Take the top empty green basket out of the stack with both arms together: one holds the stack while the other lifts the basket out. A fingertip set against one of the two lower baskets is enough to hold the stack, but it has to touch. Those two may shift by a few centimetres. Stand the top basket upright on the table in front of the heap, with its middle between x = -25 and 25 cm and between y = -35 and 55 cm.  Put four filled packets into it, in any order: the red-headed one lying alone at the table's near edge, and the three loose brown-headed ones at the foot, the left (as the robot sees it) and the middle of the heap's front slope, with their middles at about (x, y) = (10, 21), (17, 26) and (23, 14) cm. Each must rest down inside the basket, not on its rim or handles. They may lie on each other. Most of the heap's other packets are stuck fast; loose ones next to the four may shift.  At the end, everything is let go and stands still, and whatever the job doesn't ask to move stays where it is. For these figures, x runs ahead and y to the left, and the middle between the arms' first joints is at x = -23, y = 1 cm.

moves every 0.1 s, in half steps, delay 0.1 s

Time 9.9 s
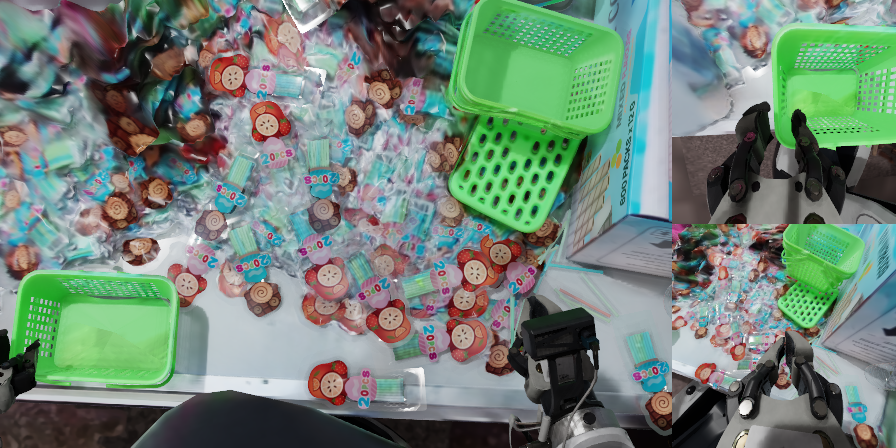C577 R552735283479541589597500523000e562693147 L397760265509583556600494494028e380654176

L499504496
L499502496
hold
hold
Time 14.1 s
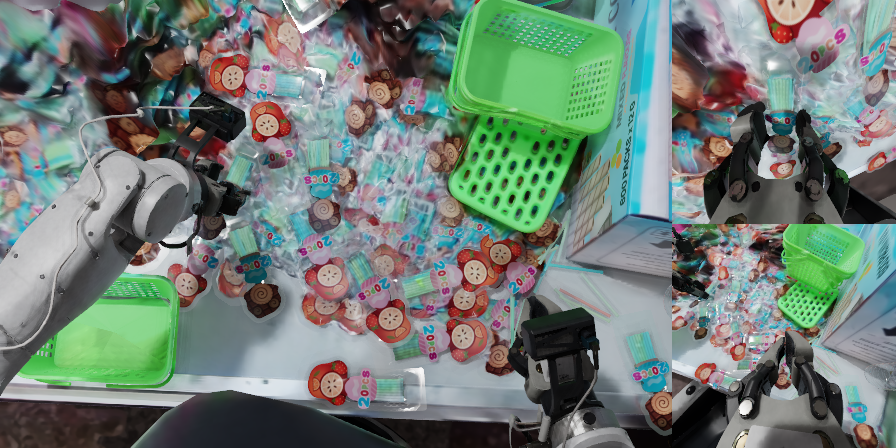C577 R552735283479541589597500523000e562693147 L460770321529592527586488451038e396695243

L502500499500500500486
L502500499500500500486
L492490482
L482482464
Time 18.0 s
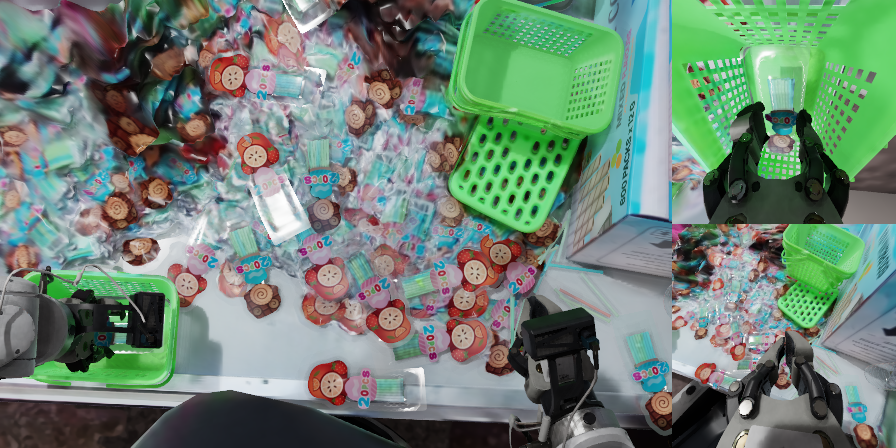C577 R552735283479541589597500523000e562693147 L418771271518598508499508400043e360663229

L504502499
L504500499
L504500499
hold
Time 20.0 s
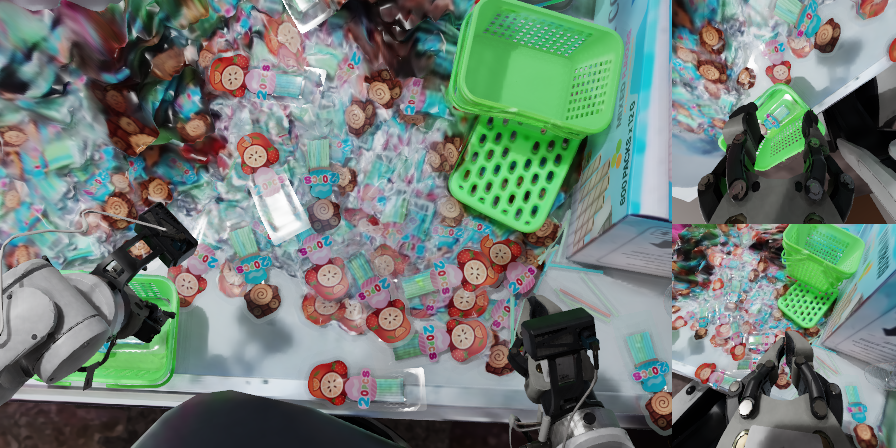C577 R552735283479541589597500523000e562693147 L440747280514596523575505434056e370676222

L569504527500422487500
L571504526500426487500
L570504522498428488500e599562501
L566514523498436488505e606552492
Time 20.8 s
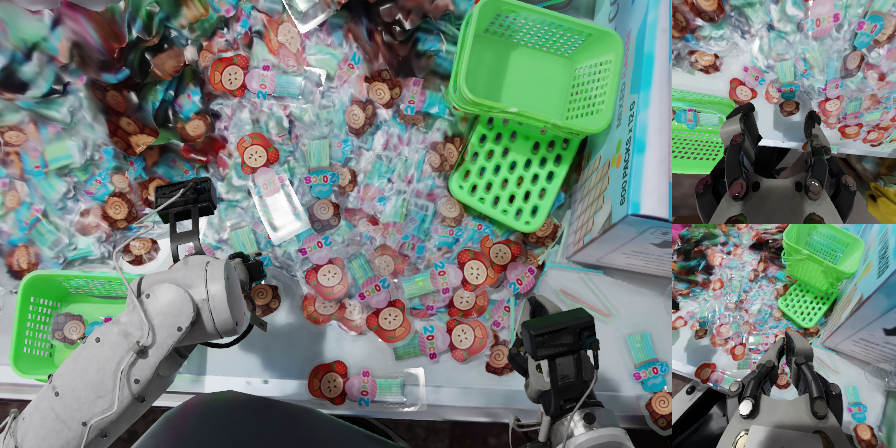C577 R552735283479541589597500523000e562693147 L465755292501595531597492521061e408700216

L520566498495482497500
L506538498496490501500
L499514498e518500492
Le510498493
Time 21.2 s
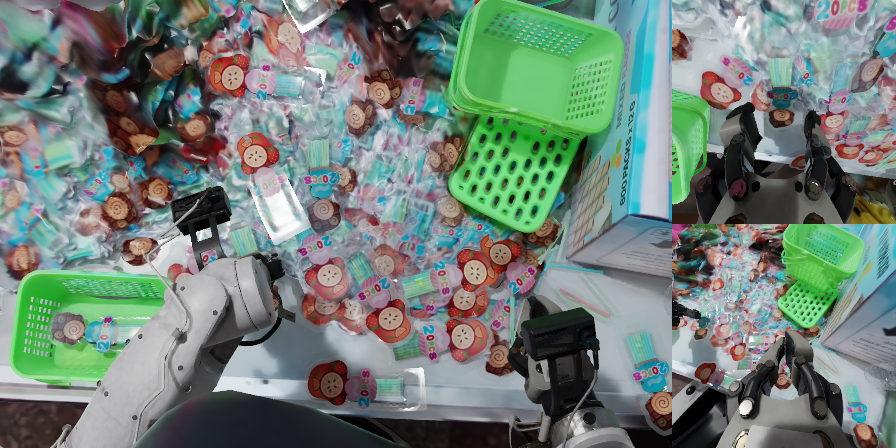C577 R552735283479541589597500523000e562693147 L469765292499596529595492531061e421701211

hold
L496504499
L497504499
L497502499
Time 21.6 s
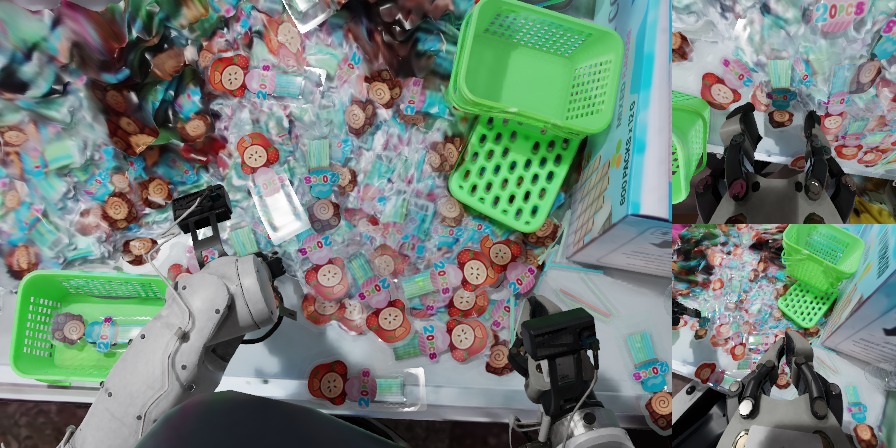C577 R552735283479541589597500523000e562693147 L469765292499596529595492532061e423701211

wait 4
L497516509500502500495
L495534518500502500495
L496538520e539498496
L499532517e546498492
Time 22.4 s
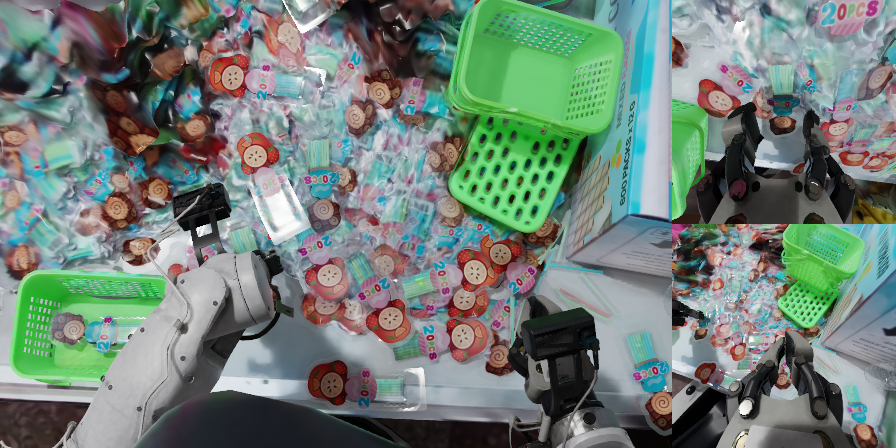C577 R552735283479541589597500523000e562693147 L468770294499596529595492530058e424701211

L502524508
L500520508
L502514506
Re502500499 L501506504e499500504
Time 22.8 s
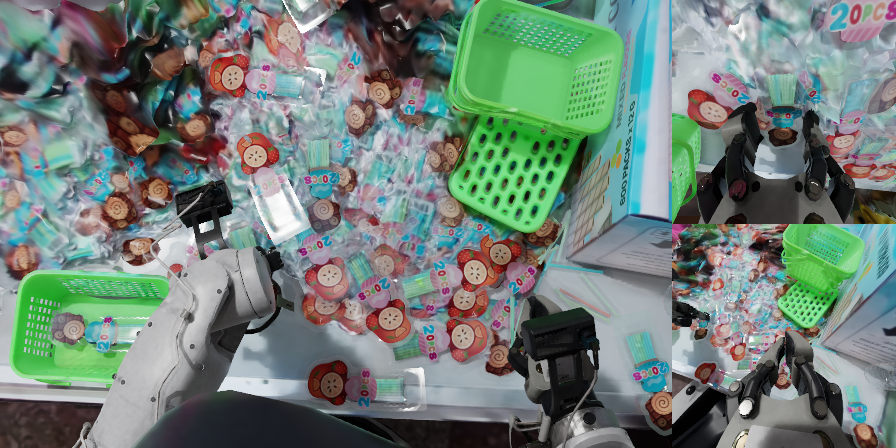C577 R552735283479541589597500523000e562693147 L468774296499596529595492531057e429701211

L501504504
L502504506
L501506504
L501502504502500499469
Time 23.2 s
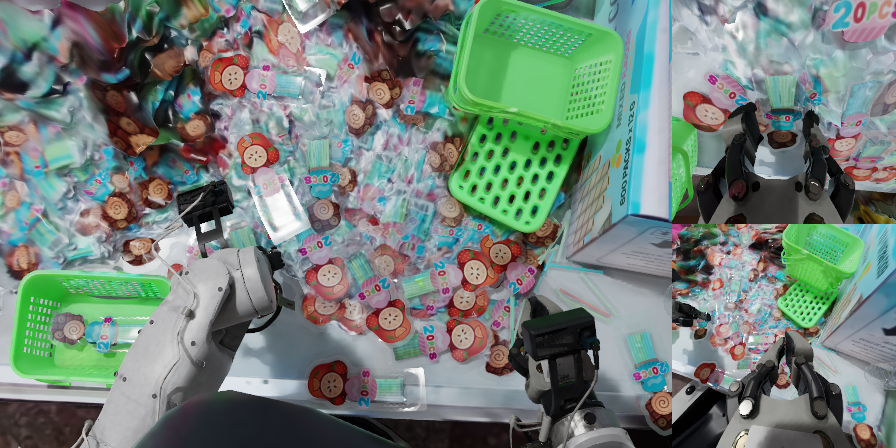C577 R552735283479541589597500523000e562693147 L468776296499596529595492531057e429701212

L501500502500500500469
L501500502500500500480
L501500502500500500485
L501500502500500500485
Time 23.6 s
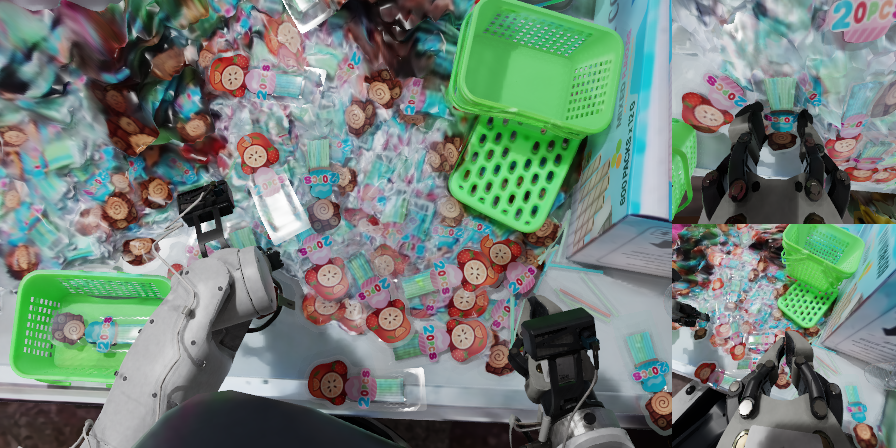C577 R552735283479541589597500523000e562693147 L468776297499596529595492531042e429701212

L501500502500500500485
L499478498
L500454494
L501438497502512499490e491496484
L502434499502522499490e486498490
L501432502501528497490
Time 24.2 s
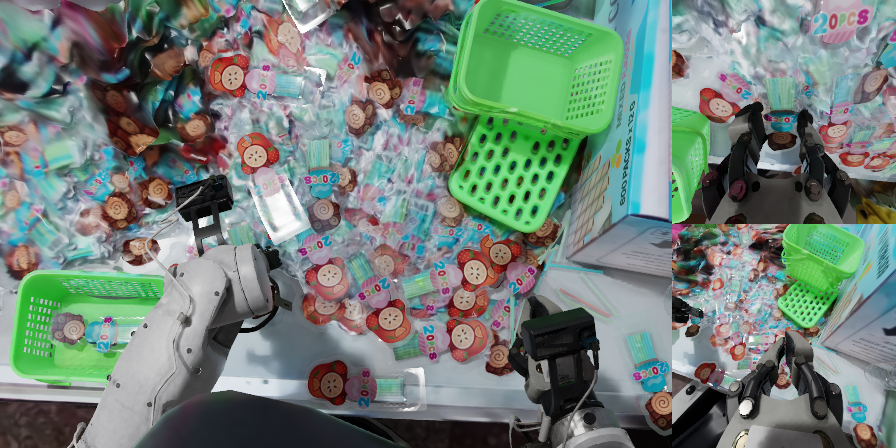C577 R552735283479541589597500523000e562693147 L468767296500596529596492525042e427701211

L500430506502532499490
L498438507503530501490
L500444508502528499490
L500466506502516499490
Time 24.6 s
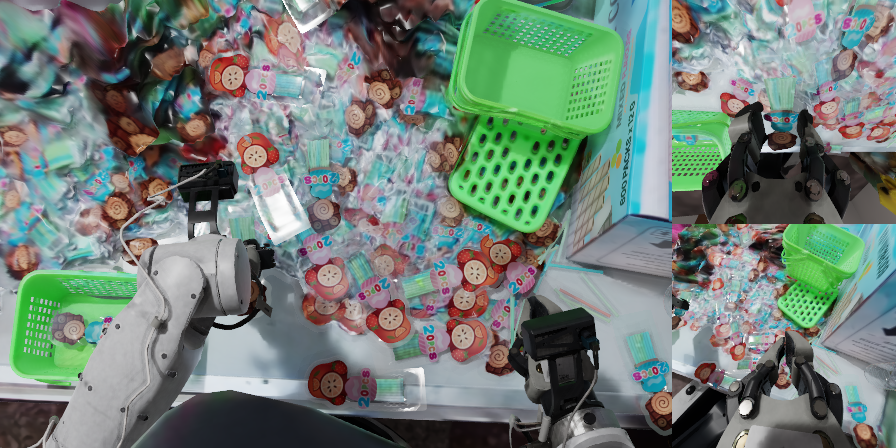C577 R552735283479541589597500523000e562693147 L468755296507596527600492505042e422701213

L500486506
hold
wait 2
L483490493501520504490
L466482484500538506490
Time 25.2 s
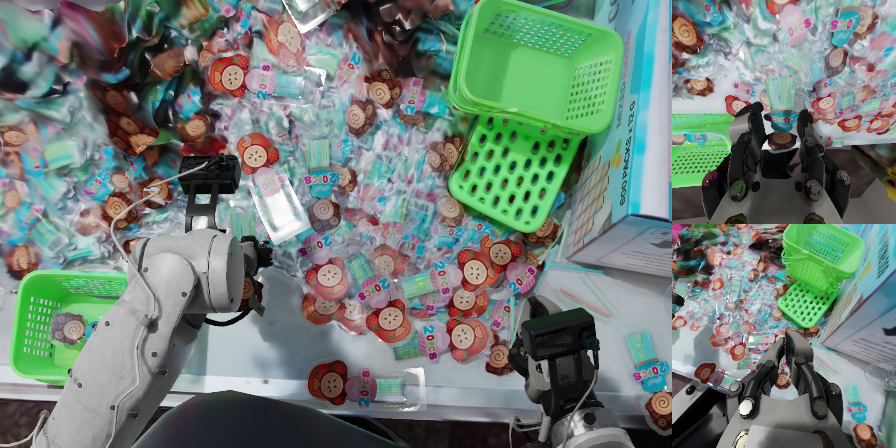C577 R552735283479541589597500523000e562693147 L468752296509596528600491497042e418701214

L445474473499554509490
L433470466499566511490
L422474466500570513490
L420482464500570513490e371448521
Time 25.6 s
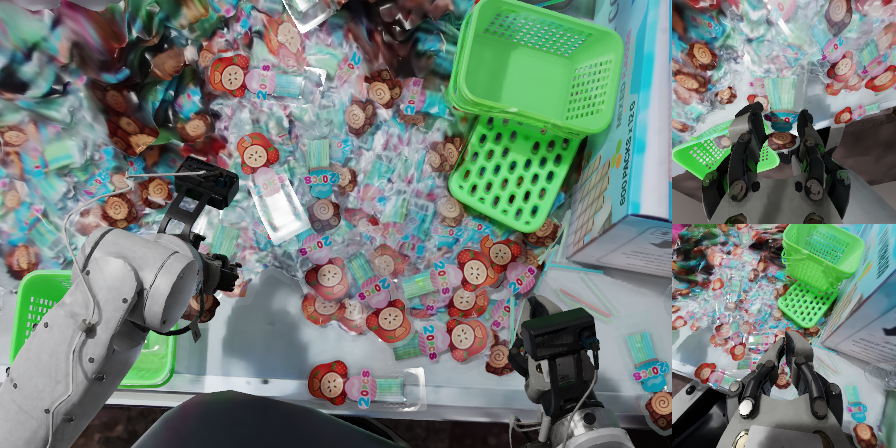C577 R552735283479541589597500523000e562693147 L458747290514597522590496457042e402698216

L420490464500570513490e364432528
L415498464500574515490
L419502460500574513490
L419504460498572513490e395394533
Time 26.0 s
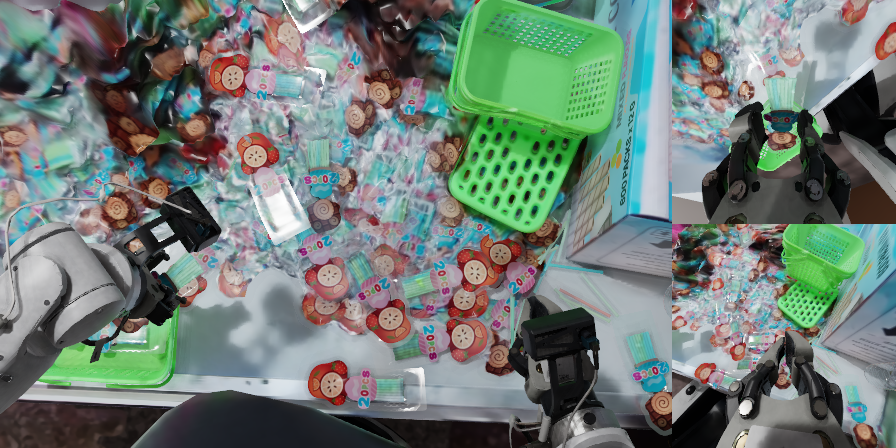C577 R552735283479541589597500523000e562693147 L442745282516598514556502417042e378684220

L419504460498572513490e404384540
L416502459498574515490
L429518461497558511490
L442532470499544509490
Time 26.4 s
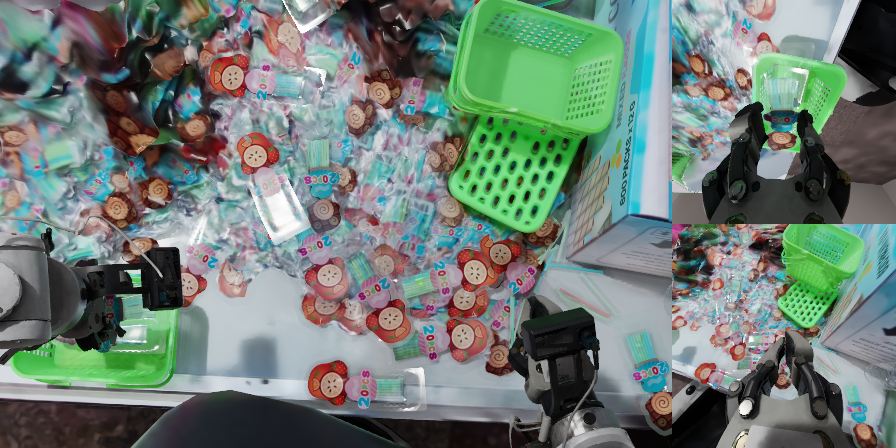C577 R552735283479541589597500523000e562693147 L426746276513599505507504400042e362666226

L462556478497522505490
L476572484497506503490e503506510
L491572490e510518512
L492564496
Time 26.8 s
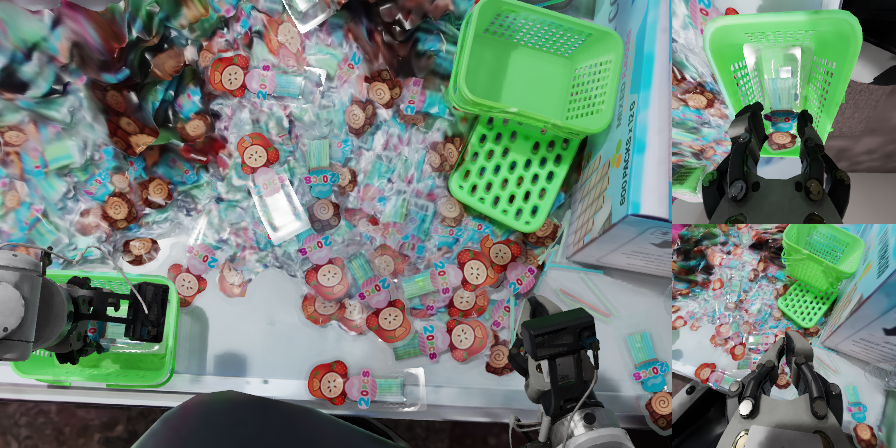C577 R552735283479541589597500523000e562693147 L420757272511599503492504400042e360662227

L497556499
L501550497
L501530497499500498514
L501512497499500498514e499500511
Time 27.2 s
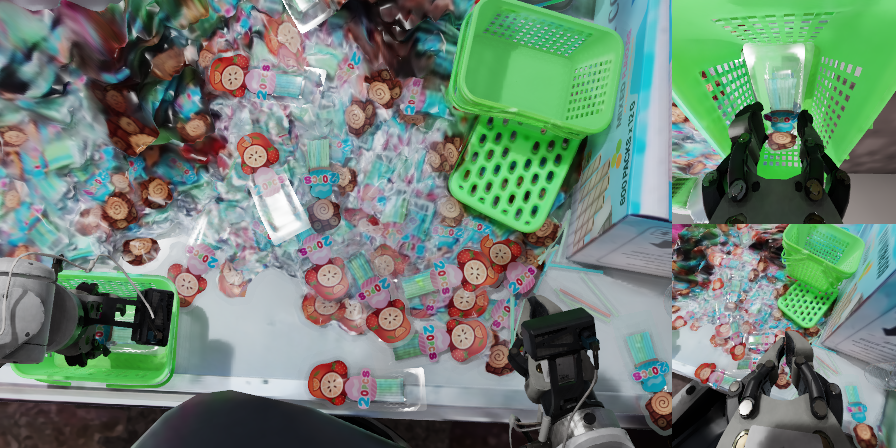C577 R552735283479541589597500523000e562693147 L419767272511599503492504400043e362667227

L499502498500500500511e497494511
hold
hold
hold
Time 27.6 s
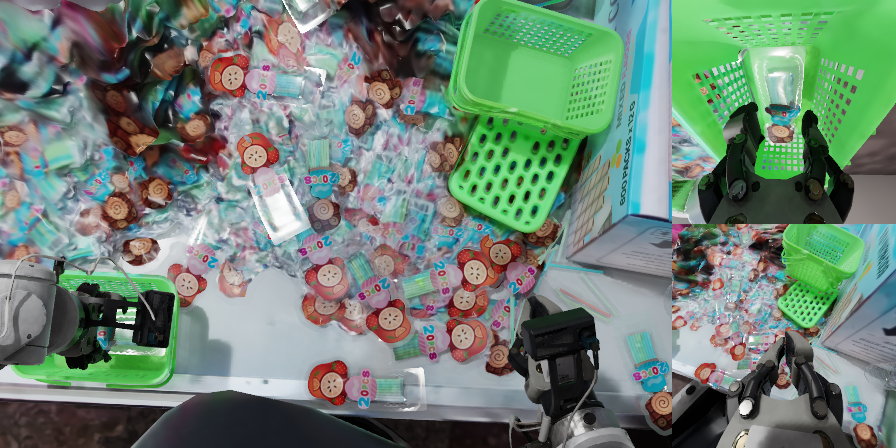C577 R552735283479541589597500523000e562693147 L419768272511599503492504400054e362666228

hold
L503468503
L506436505
L507408508
L509396508502498499500
L522422518506480498500
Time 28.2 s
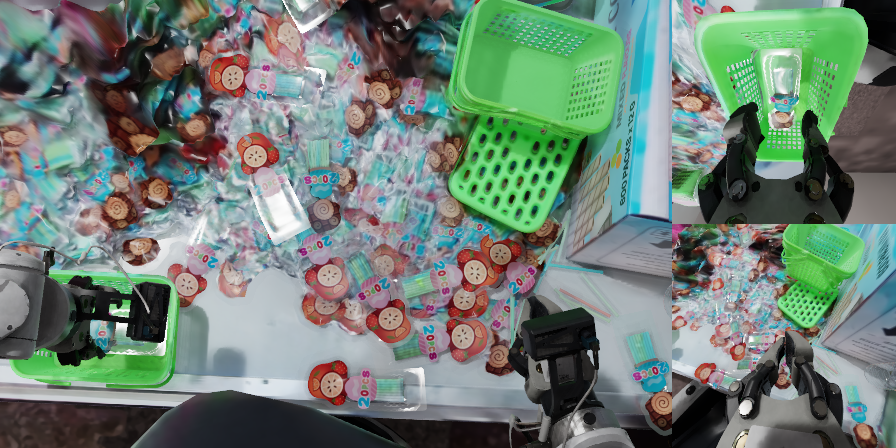C577 R552735283479541589597500523000e562693147 L420754272512599502493503400054e359661230

L536454527508462500500
L552482532509442495500
L564494539514432491500
L568502537514428491500
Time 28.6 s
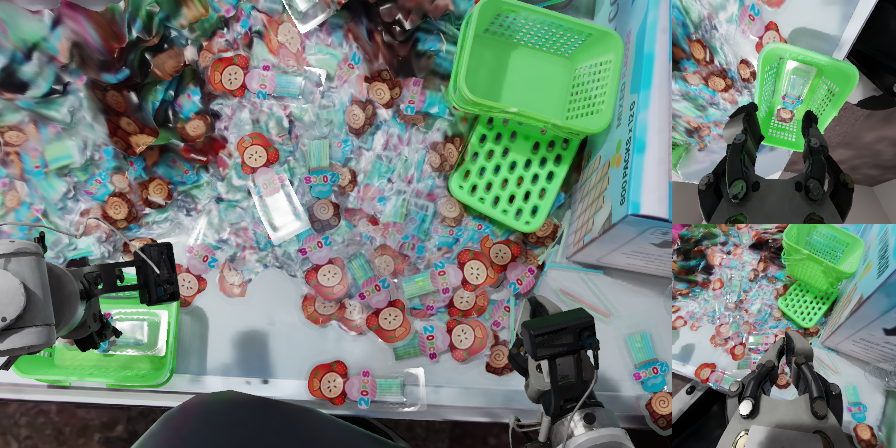C577 R552735283479541589597500523000e562693147 L427746278510599512526510404054e362665227

L568502537513426490500e563588489
L568502537513426490500e570582497
L564504537512426492500
L568504535512426492500
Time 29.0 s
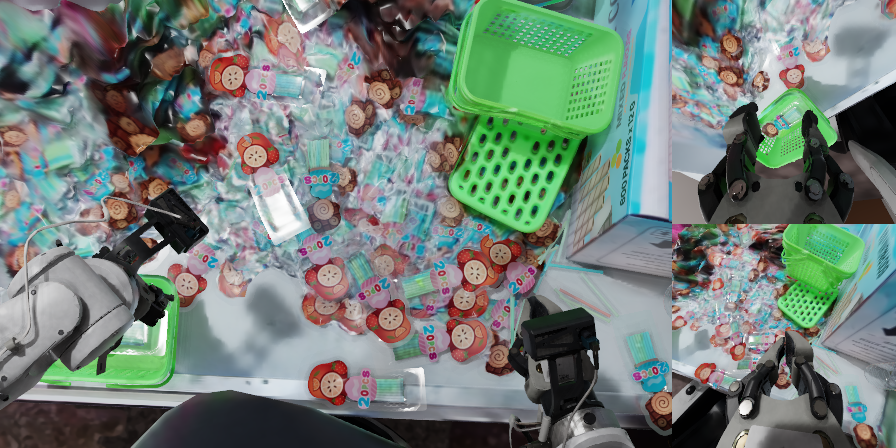C577 R552735283479541589597500523000e562693147 L440747286503596527572516433054e375683224

L568504535512428490500
L570504535510432491505e613564494
L568506537510436493505e725566415
L576512537505450494500e728544431
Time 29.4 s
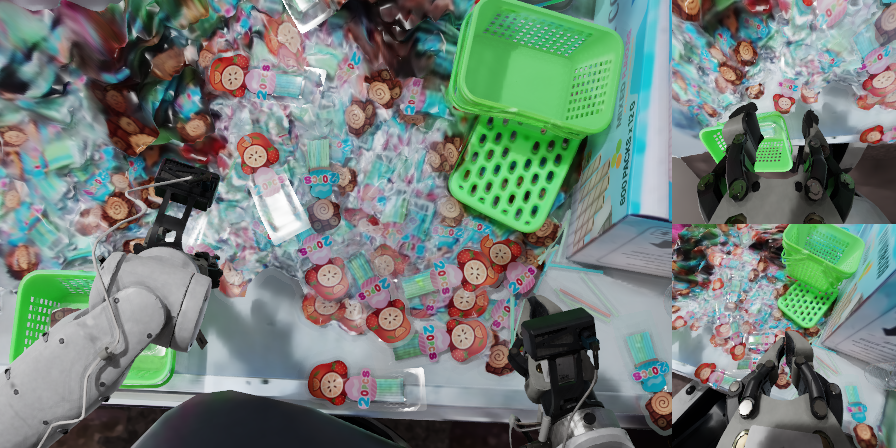C577 R552735283479541589597500523000e562693147 L452747295492593537596517478057e399697221

L582520535500458492500e683516483
L588520548500476494500
Re502500499 L552510532501490497500e548504540
L556510537502494499500
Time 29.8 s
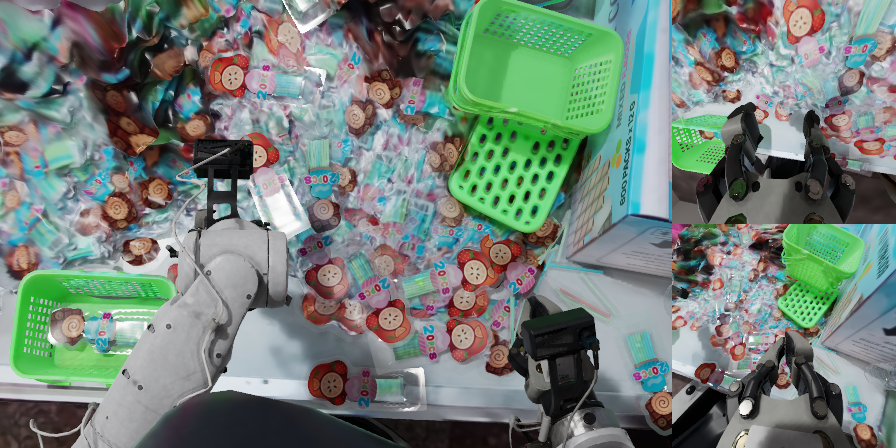C577 R552735283479541589597500523000e562693147 L467750303486592535599514502058e431702217

Re502500499 L535510525e521500535
L557510535500496500500
L569516548500492500500
Re500500500 L557508537e539492544
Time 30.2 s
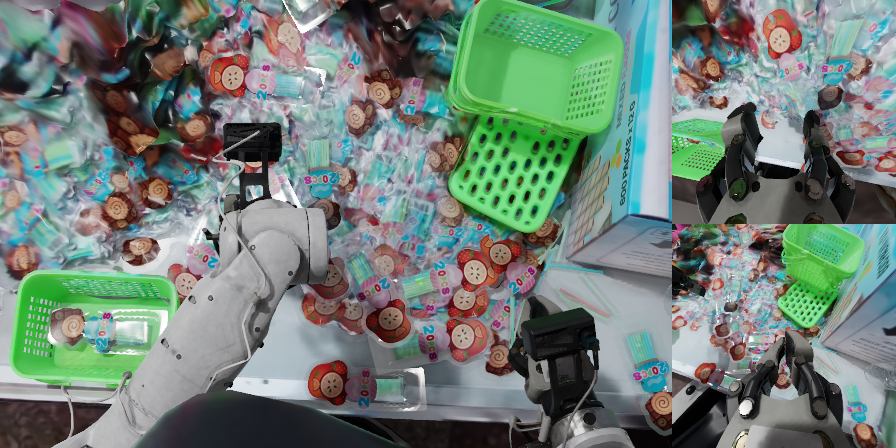C577 R552735283479541589597500523000e562693147 L477753310484592535599514507058e438702225

L556510537502496499500
L569518548502494499500
L573514546502494499500
L556510537500494500500
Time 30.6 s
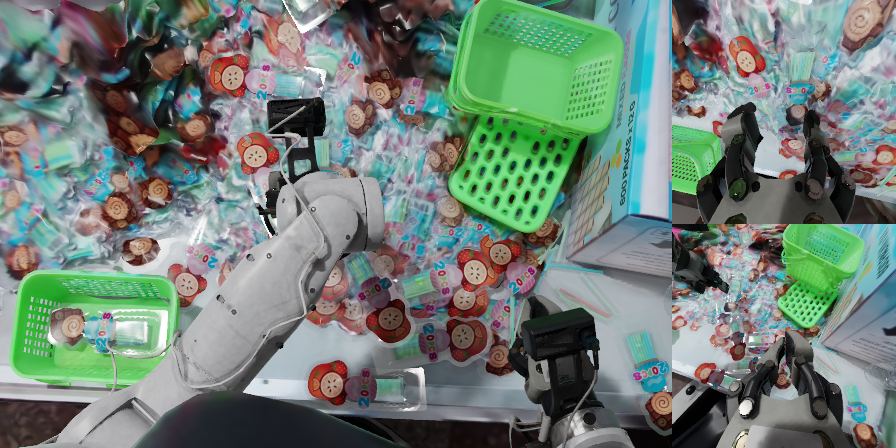C577 R552735283479541589597500523000e562693147 L490756318483592536598513511058e447699236

L529506518
L511500507
hold
hold
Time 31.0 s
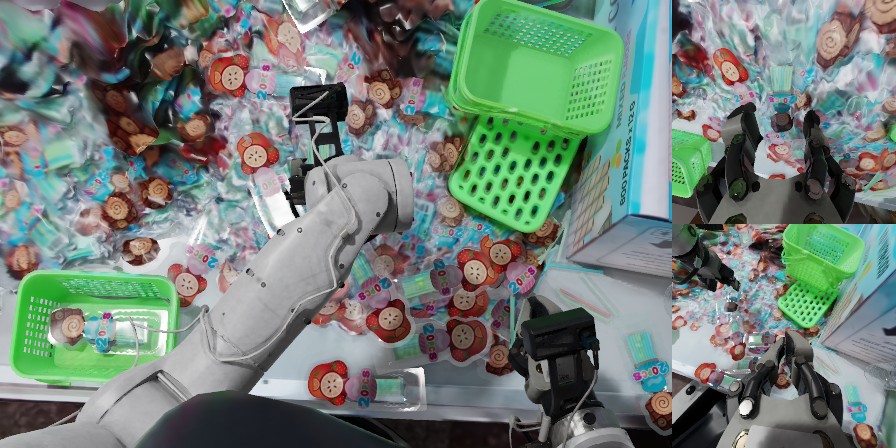C577 R552735283479541589597500523000e562693147 L495757322483592535598514513058e453696241

hold
L498522501499500498495
L496542501501500496495
L492544500
L490538501497500499500
L491528505
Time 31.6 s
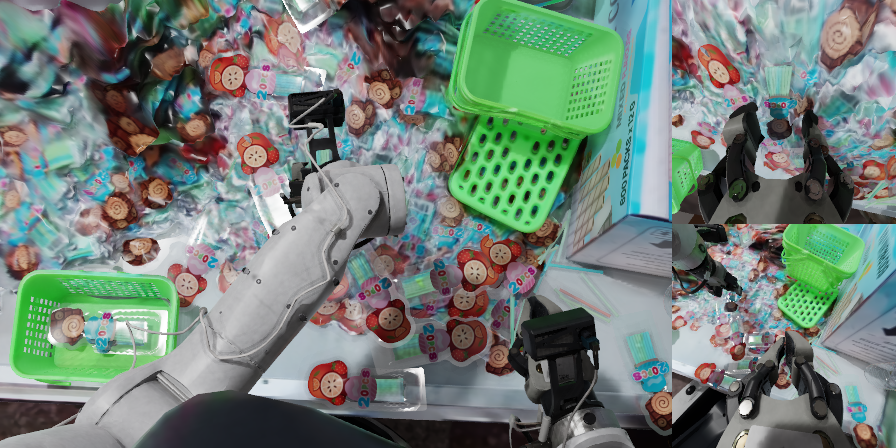C577 R552735283479541589597500523000e562693147 L495762323485592536598511513055e452696241

L492522509
L494516508
L495510506
L495506506
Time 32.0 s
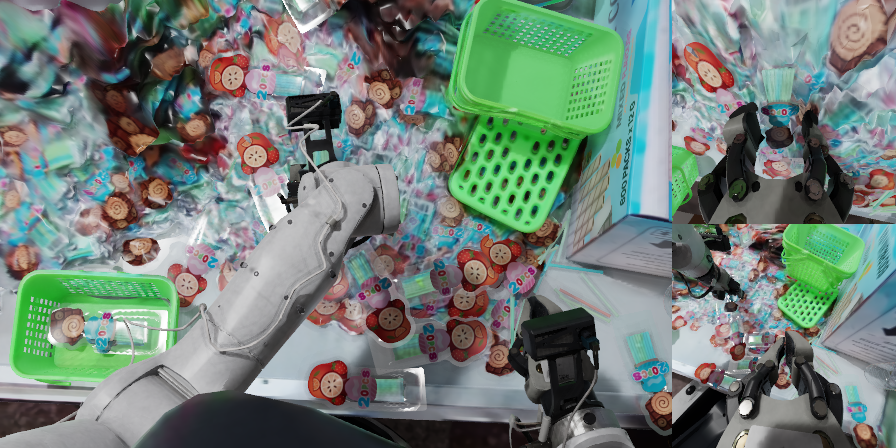C577 R552735283479541589597500523000e562693147 L494767323485593535599511513055e452696242

L497506503e488502510
L497504503500500500469e488504508
L495500504501502502469
L494500502501502502479
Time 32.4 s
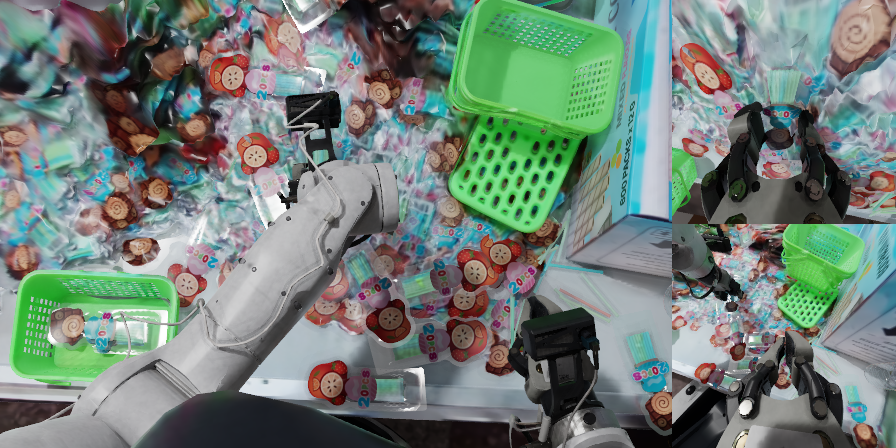C577 R552735283479541589597500523000e562693147 L494768324486593535599510513042e452696243

L496500501500500500485
L497500503500500500485
L498500501500500500485
L499478496
L501456491
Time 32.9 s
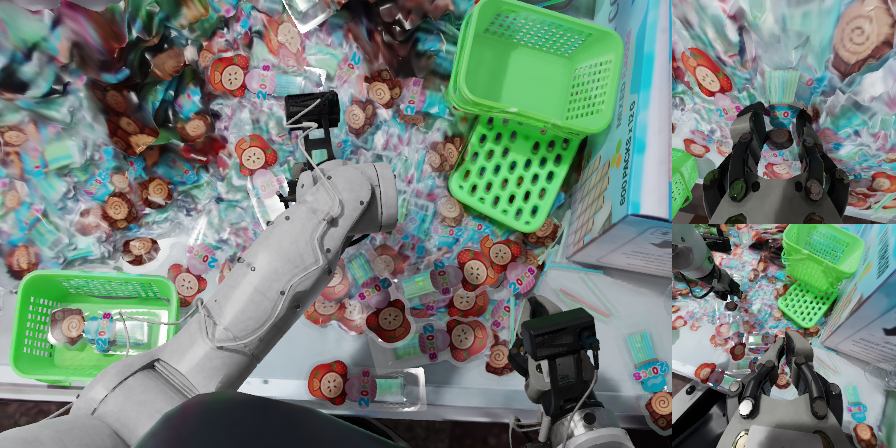C577 R552735283479541589597500523000e562693147 L493767324485593535599511513039e451696243

L493450490502510499490
L483456484502520499490
L464462480502528499490
L459464475502534499490
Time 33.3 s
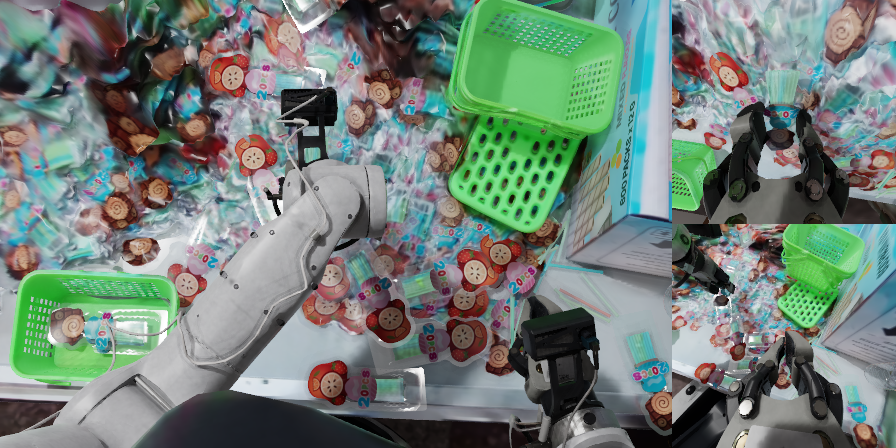C577 R552735283479541589597500523000e562693147 L491758321489593536599511503039e445699240

L459470477500532500490
L464474480500528500490
L480484489502514499490
L492496494
